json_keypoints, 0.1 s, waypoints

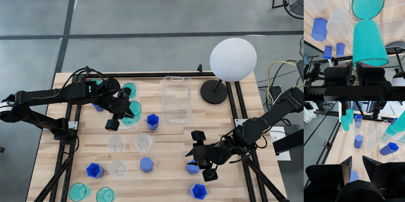R -161 -127 207, -12 69 -72, 99 17 0, 26. L 19 108 240, -17 -69 -71, 96 -28 4, 6. Camera -285 20 1018, 43 0 -90, -1 -100 -1
{"right": {"points": [-146.8, -208.9, 293.5, -183.4, -130.6, 207.2, -138.4, -122.7, 207.4]}, "left": {"points": [39.4, 190.1, 324.7, 31.1, 104.2, 240.3, 6.3, 111.5, 239.4]}}

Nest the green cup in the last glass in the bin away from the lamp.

{"right": {"points": [-156.9, -222.9, 287.3, -200.4, -149.7, 199.5, -155.5, -137.1, 200.2]}, "left": {"points": [52.4, 205.0, 323.6, 43.9, 119.7, 239.0, 24.6, 124.7, 238.3]}}
